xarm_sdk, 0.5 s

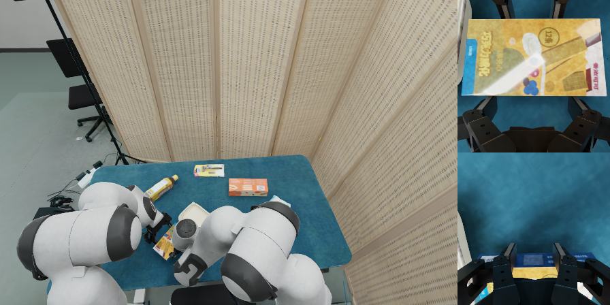R 311 159 50, 15 21 -97, -82 58 0, 45. L 372 248 46, -17 -30 -94, -82 58 -3, 85. Camera -57 -27 1096, 68 -4 -73, -3 -100 3
right.set_servo_cartesian([310.6, 158.8, 50.0, 179.9, 14.9, -125.3])
right.set_gripper_position(447)
left.set_servo_cartesian([372.4, 248.2, 46.1, -177.9, -19.8, -125.9])
left.set_gripper_position(850)

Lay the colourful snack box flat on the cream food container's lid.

right.set_servo_cartesian([326.5, 165.9, 117.5, 180.0, 18.2, -125.5])
right.set_gripper_position(450)
left.set_servo_cartesian([354.8, 220.4, 95.4, -180.2, -22.2, -127.1])
left.set_gripper_position(849)
